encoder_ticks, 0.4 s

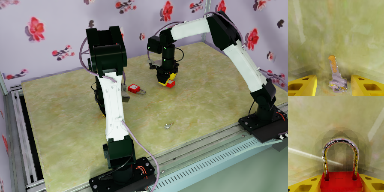R joints 28 136 110 -65 0 2, 407 -106 16, -1 0 -100, 40 -92 0, 38. L joints -13 108 66 -45 0 78, 325 236 13, 3 0 -100, -100 1 -3, 39. Camera -492 481 693, 72 -37 -58, -46 -89 0
2362,3591,3299,1310,2048,2076,38,1899,3281,2794,1534,2045,2939,39

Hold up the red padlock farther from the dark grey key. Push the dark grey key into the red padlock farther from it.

2362,3591,3299,1310,2048,2076,0,1910,3275,2795,1504,2050,2809,40
